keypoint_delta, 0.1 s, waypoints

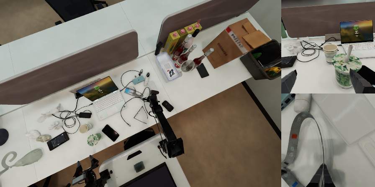R 87 825 104, -16 82 54, 94 29 -15, 0. L -426 692 -392, -42 5 90, 91 4 42, 88. Camera 847, 0 99 17, 100 0 0

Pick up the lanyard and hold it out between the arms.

R538461527510490514501487517
